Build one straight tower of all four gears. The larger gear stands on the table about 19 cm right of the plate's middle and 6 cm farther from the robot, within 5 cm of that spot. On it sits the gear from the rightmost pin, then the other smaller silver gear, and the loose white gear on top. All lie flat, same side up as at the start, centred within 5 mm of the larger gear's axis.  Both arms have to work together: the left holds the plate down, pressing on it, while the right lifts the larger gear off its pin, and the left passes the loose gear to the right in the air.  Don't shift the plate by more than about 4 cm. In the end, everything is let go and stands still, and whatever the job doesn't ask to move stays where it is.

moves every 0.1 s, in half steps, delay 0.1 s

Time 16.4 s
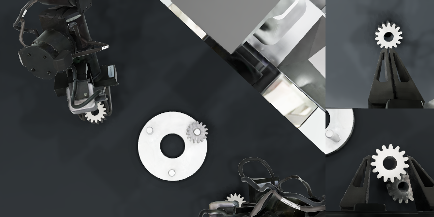C581 R469699278514571431402500481042 L538699235474597500498500600000

R459516541
R477518525
R490522512
R498520504
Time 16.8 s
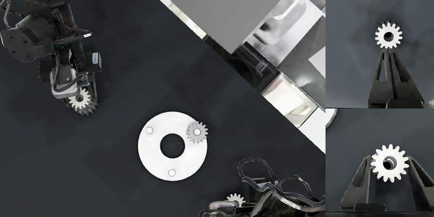C581 R462701284512571430402500483042 L538699235474597500498500600000

R501522504
R501518504
R501512504
R501508504
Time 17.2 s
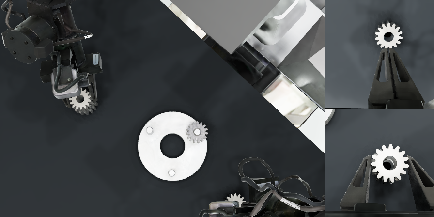C581 R462703283512571430402500482042 L538699235474597500498500600000

R501508504
R501508504
R501508504
R501506504
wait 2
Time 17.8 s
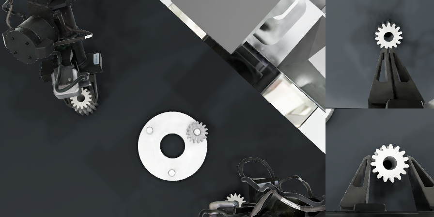C581 R462704284513571431402500482042 L538699235474597500498500600000

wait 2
R500500500500500500522
R500500500500500500522
R500500500500500500520
hold
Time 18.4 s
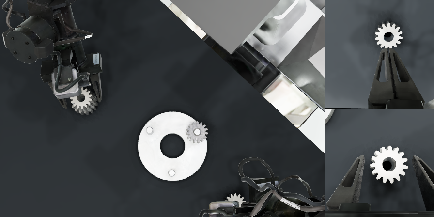C581 R462704284513571430402500482061 L538699235474597500498500600000

hold
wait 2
R497478514
R495454527
R531438521
